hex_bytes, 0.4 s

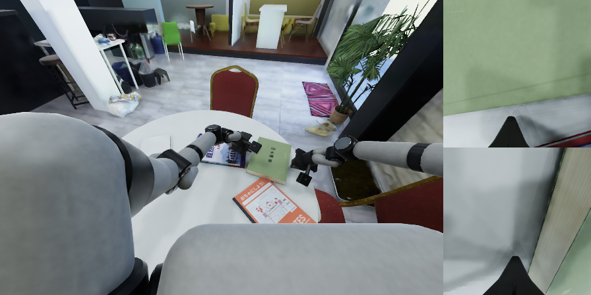R 322 575 437, -27 89 37, -88 -38 27, 0. L 135 572 526, 56 82 11, -55 48 -68, 0. Base. Camera 590, 0 72 69, 100 0 0

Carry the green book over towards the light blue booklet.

8067F0817800800800FFF7FD8118177FF8097F6FFF800800800
